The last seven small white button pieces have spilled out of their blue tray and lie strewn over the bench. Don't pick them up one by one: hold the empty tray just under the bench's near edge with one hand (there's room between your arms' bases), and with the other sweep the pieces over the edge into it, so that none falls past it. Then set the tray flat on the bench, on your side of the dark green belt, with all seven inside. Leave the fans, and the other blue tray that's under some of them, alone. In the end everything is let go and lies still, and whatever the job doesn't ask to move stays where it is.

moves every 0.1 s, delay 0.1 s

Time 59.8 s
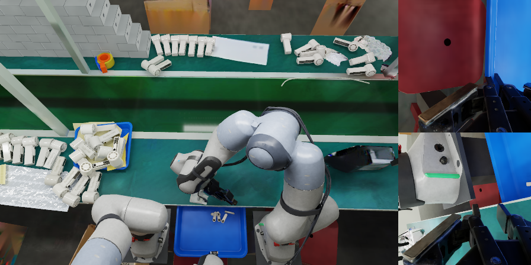C562 R540792313577549459456587522028e554660331 L512817259489584553503447585007e446670223

R492502542500488497500
R492503549500487496500
R492504537499490496500
R491506538499490496500
R491507542499489496500
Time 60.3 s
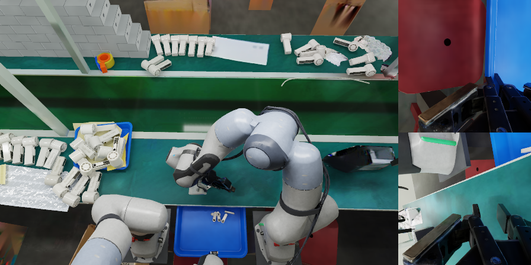C562 R538791327581550469453587518028e553661331 L512817259489584553503447585007e446670223

R491506549499487496500
R492506537500490496500e481519507
R491506538500490496500e481519507
R491506542500489495500
R491505549500487495500
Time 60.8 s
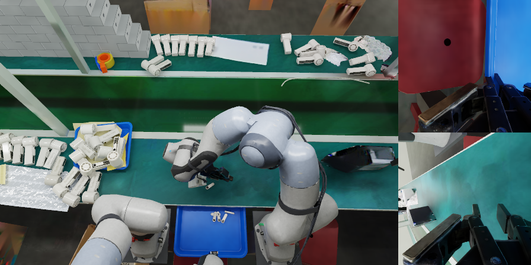C562 R537791340584550479451587511028e551664333 L512817259489584553503447585007e446670223

R492505538500491495500
R492506540500491496500
R491506544500489496500
R491506550500487495500
R492505538501491495500
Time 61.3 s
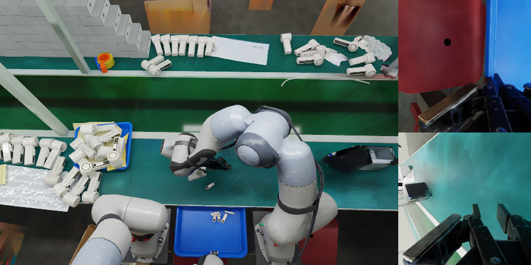C562 R535791355586550489450587505028e549667335 L512817259489584553503447585007e446670223

R491506539501491495500
R491506543501489495500
R490506547501488495500e481520504
R492506538501491495500e482518503
R492509534501492495500
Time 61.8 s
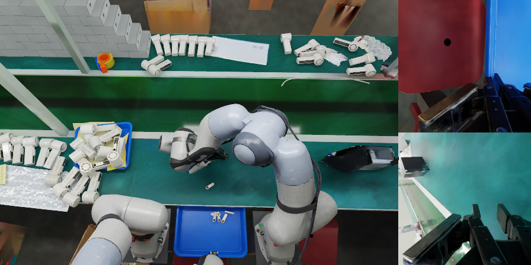C562 R534791369587549500451587499028e547669337 L512817259489584553503447585007e446670223

R492511530501492496500
R492513528501493496500
R492514526501494497500
R493514523501495497500
R493515518501496497500
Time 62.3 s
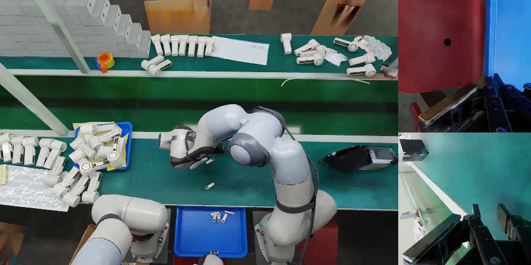C562 R532792378587548506452588495028e545672338 L512817259489584553503447585007e446670223

R494517514502497497500
R494518511502497497500
R495519509502497497500
R495519509502498497500
R495516509502498497500
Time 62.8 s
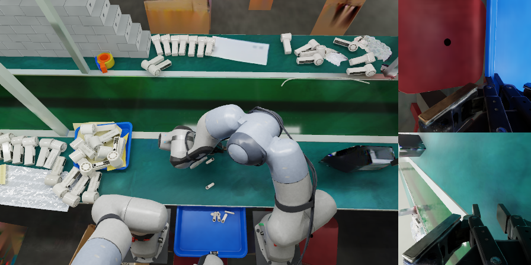C562 R532795379587548507452588494029e544674339 L512817259489584553503447585007e446670223

R495513509503498497500
R495510509503498497500
R495509509503498497500
R495508509503498497500
R496508508503498497500
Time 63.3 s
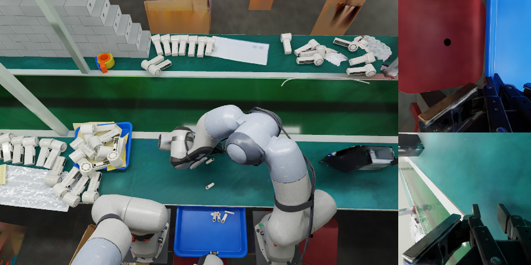C562 R532797380587548507452588493029e544676339 L512817259489584553503447585007e446670223

R496508506502499498500
R497506503
R499503502
hold
R502497500
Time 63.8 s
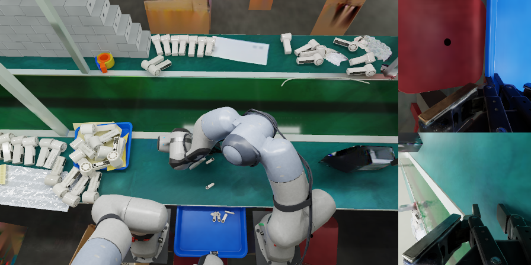C562 R530799382588546509454589494028e541679340 L512817259489584553503447585007e446670223

R502497500
R502497499
R501497499
R501498499
R501498499
R501498499
R501498499
R501498499
R501496499
R501495499
R501495499
R500495499
R501496498
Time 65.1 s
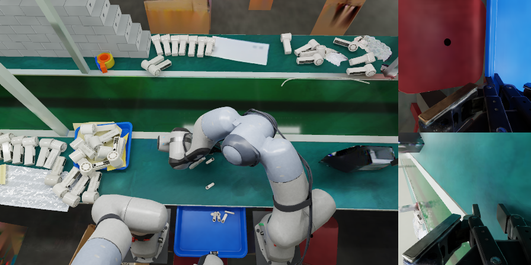C562 R531799382588546509454589495028e541679340 L512817259489584553503447585007e446670223

R501497498
R501497498
R501498498
R501498498
R501498497
R501499497
R501499498
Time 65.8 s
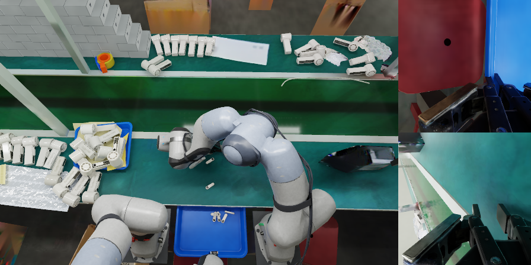C562 R531798382588546509454589495028e541678340 L512817259489584553503447585007e446670223

hold
hold
hold
R502507497
R503512496500499501500
R503514493
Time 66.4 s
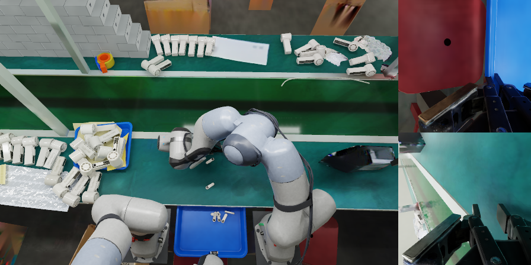C562 R531798381588546509455589495028e542678340 L512817259489584553503447585007e446670223

R501515493
R500511491
R498508489
R497506484501501501500
R497505479501503501500
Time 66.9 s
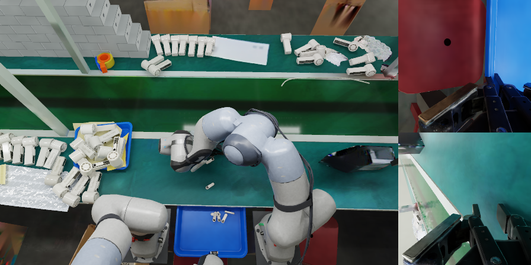C562 R532799378588546510455589494028e542678339 L512817259489584553503447585007e446670223

R498504474501504501500
R498503471501505501500
R499503469501506501500
R499503469501506501500
R499503469501506501500
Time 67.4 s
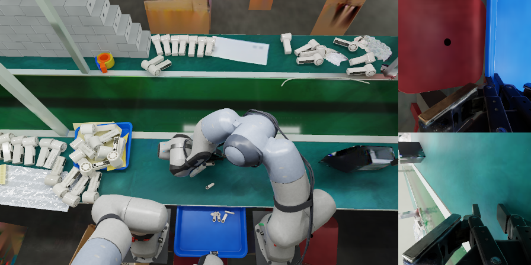C562 R532799370589546507455589495028e542676338 L512817259489584553503447585007e446670223

R498503470501505501500
R498503470501505501500
R498502470501505501500
R498502470501505501500
R497502470501505501500
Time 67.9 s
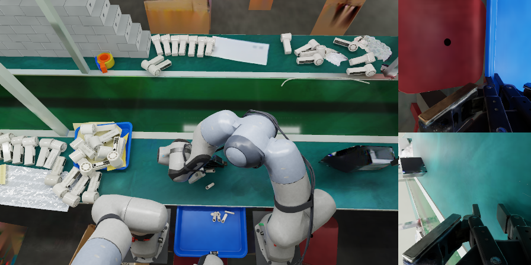C562 R532799360589545502455589497028e542675337 L512817259489584553503447585007e446670223

R497502470502505501500
R496503470502505501500
R496502471502505501500
R495502471501505501500e492494487
R495502471501505502500e492493487
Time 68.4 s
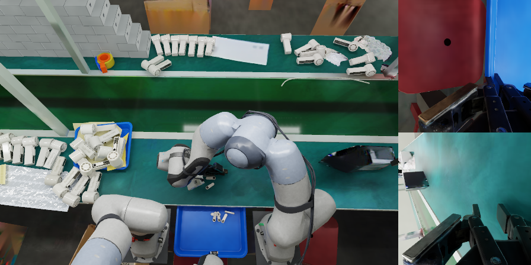C562 R532799349589545497455589500028e541674336 L512817259489584553503447585007e446670223

R495503471502505502500
R496502472502505501500
R496502472502505501500
R495502473502505501500
R494502472502505501500
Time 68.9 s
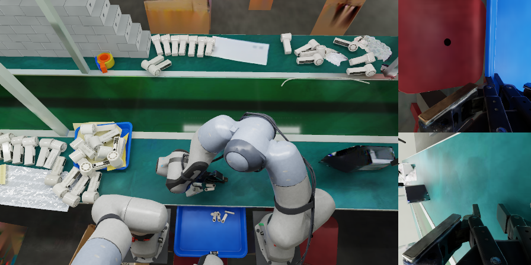C562 R532799339589545493455589502028e540672333 L512817259489584553503447585007e446670223

R494502471502505501500
R494502471502505501500
R493502471502505501500
R493502471502505501500
R493502471502505501500
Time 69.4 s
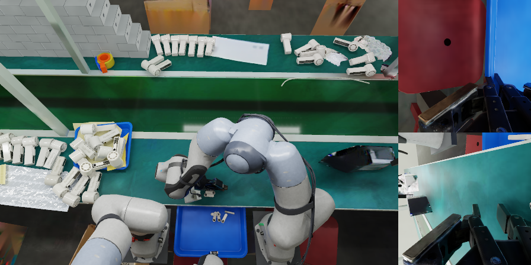C562 R531799329589545488455589504028e539672332 L512817259489584553503447585007e446670223

R493502471502504502500
R493502471502504502500
R492502470502505502500
R492502470502505501500
R492502471502505501500
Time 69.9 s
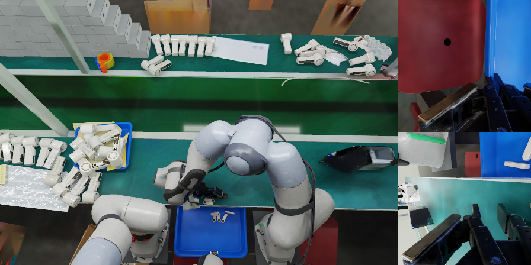C562 R530799319588545484455589506028e538671331 L512817259489584553503447585007e446670223

R492502471502505501500
R491502471502505501500e492496487
R491502471502505501500e492496486
R491502471502505501500
R492502476502504501500
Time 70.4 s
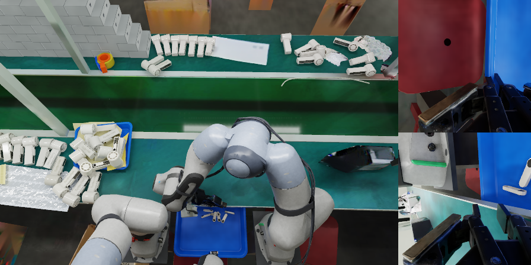C562 R529799309587545480456589508028e537671329 L512817259489584553503447585007e446670223

R493502480502503501500
R494487487502502502500
R494487492502502502500e505488492 Le500500500
R495488496502502502500e507491498 Le500500500
R496492497502502501500e508496505 Le500500500
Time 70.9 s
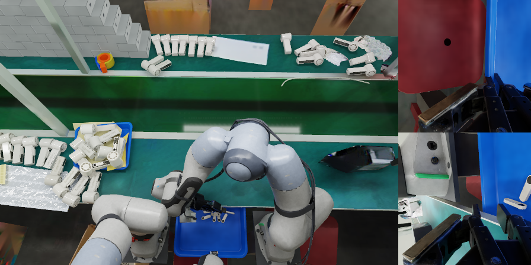C562 R528798303587545479456589509028e537669327 L512817259489584553503447585007e446670223

R498495498501503500500e508502511 Le500500500
R498499499e507506515 Le500500500
R498501501e507509518 Le500500500
R498503502e506512520 Le500500500
R498505500e505516522 Le500500500
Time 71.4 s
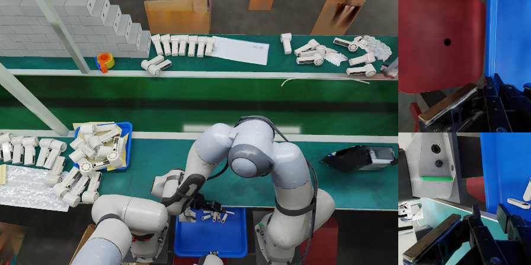C562 R528795303586546478455589511028e540668329 L512817259489584553503447585007e446670223

R498491499
R505480514500500501500
R511470531500499504500
R516469544501498506500
R522470550502498507500
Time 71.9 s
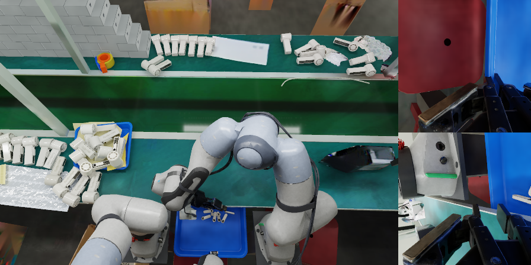C562 R529791306585546477455589511028e545668333 L512817259489584553503447585007e446670223

R525472550502497508500
R521478535502496506500
R520481533502495506500
R519483534502495507500
R520482539502495508500
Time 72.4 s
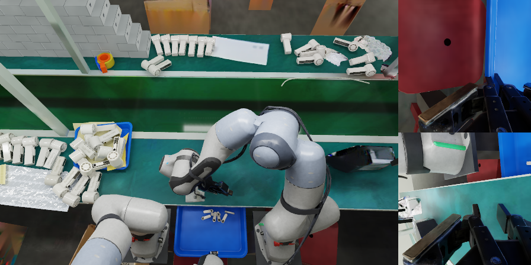C562 R535784321583551477450586512028e556659331 L512817259489584553503447585007e446670223

R516485532502496507500
R517483534502496507500
R518482536502496507500
R520481541502495508500
R516483533502496507500
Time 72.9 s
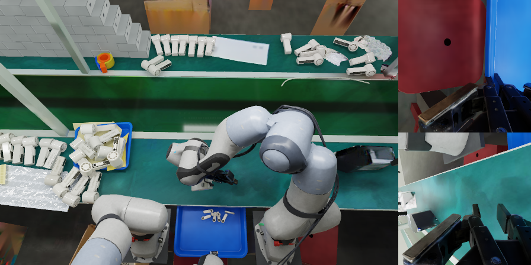C562 R541780334580556478446583512028e562653326 L512817259489584553503447585007e446670223

R517482534502496507500
R518482537502495507500
R520481542503495508500
R517483533502496506500
R518482535502496506500
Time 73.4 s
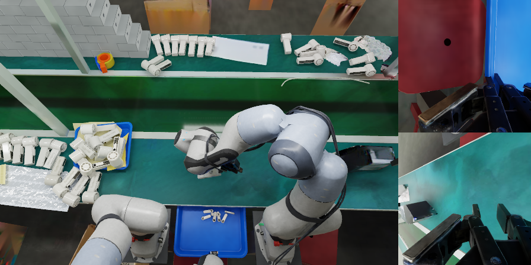C562 R547776346576561479440579512028e568649321 L512817259489584553503447585007e446670223

R518481537502496506500
R520480543503495507500
R516482534502496506500
R516480536502496507500
R516479539502496507500
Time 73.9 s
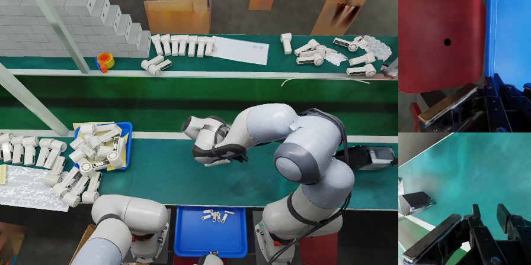C562 R553772358573565480436576512028e571646317 L512817259489584553503447585007e446670223

R518477545503495507500
R513480536503496506500
R513479537502496506500
R513478540502496506500
R516476546502496507500
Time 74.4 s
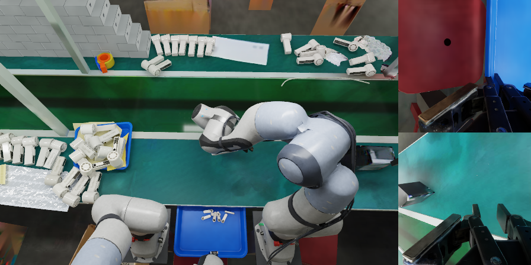C562 R560769369570569482432572512028e574644315 L512817259489584553503447585007e446670223

R512479538502496506500
R513478539502496506500
R514477541503496506500
R515476543503495507500
R512478537502496506500
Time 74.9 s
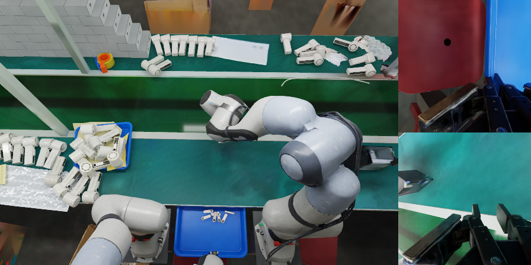C562 R565765382566573483428568512028e576644315 L512817259489584553503447585007e446670223

R511478533502496505500
R508479530502496504500
R507481528502495504500
R506483526502496504500
R505484523502496504500
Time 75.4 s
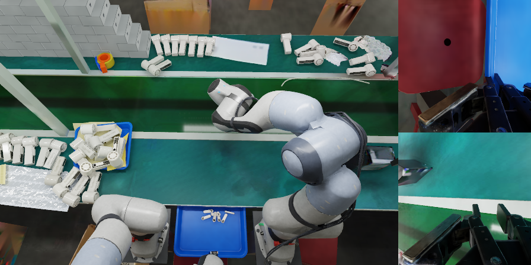C562 R570761391563576484425564512029e578644315 L512817259489584553503447585007e446670223

R504485521502496503500
R503486519502496503500
R503487518502496503500
R503487518501496503500
R503487519501496503500
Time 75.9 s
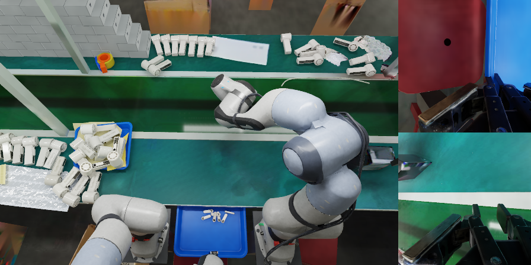C562 R572759395561578485423563513029e579644316 L512817259489584553503447585007e446670223

R502488517501496502500
R500489514501496502500
R499491512501496502500
R498491511501497502500
R499491511501497502500
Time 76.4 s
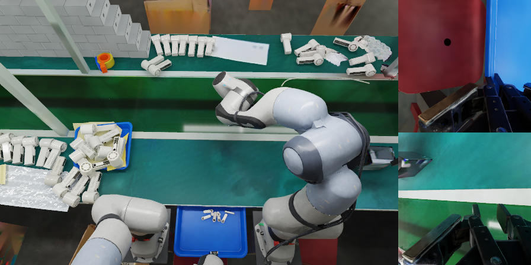C562 R573758397560578485423562512029e579644316 L512817259489584553503447585007e446670223

R499491510501497502500
R499492508501497501500
R499494505
R499496501
R499497499
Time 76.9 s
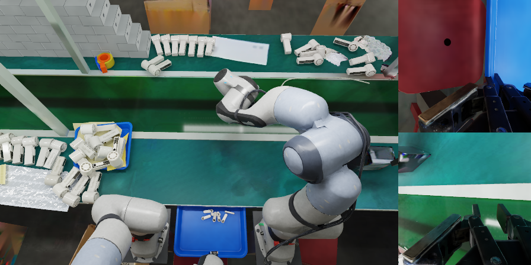C562 R573757400559580487421561511029e580644316 L512817259489584553503447585007e446670223

R499497498
R500498498
R501498498
R502500498
R502501498
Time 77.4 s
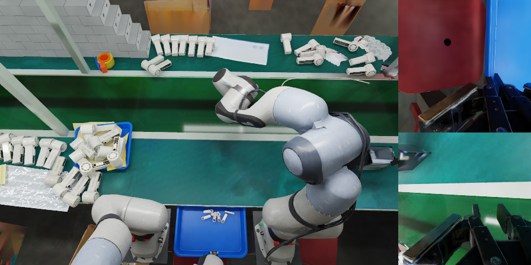C562 R572756400559579488421561511029e579644315 L512817259489584553503447585007e446670223

R502501497
R501501497
R501500498
hold
hold
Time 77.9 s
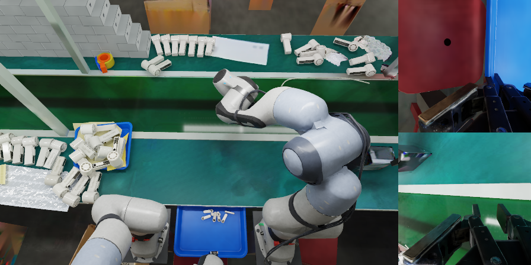C562 R573756400560579488421561510029e579644315 L512817259489584553503447585007e446670223

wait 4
L499501491
L499501481
L499502472
L499502465
L498502463
L499501464
